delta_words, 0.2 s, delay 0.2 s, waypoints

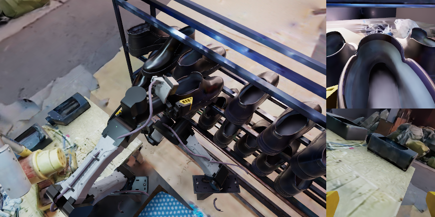R -258 881 457, -98 -1 19, 18 -34 92, 94. L 59 509 384, 83 5 55, 55 -2 -83, 78. Camera 934, -1 85 53, 100 1 0

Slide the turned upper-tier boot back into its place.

R left 9 up 5 away 4 tipleft 2 open 1 L right 26 up 16 away 19 tipaway 4 ccw 1 tipright 2 close 41
